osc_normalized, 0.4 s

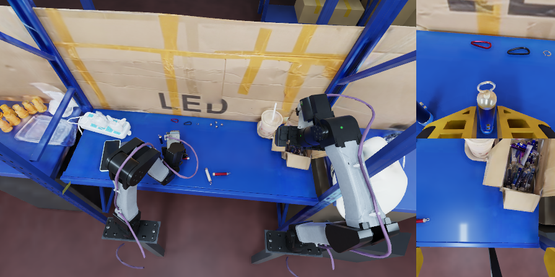R 273 -253 313, 44 1 -90, 0 -100 -1, 93. L 393 197 49, 92 12 -37, 13 -99 0, 11. Camera -158 23 967, 53 2 -85, 7 -100 2

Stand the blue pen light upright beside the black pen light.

[0.000, 0.000, 0.000, 0.000, 0.000, 0.000, -1.00, 0.037, -0.021, 0.097, -0.044, -0.084, -0.008, -0.09]
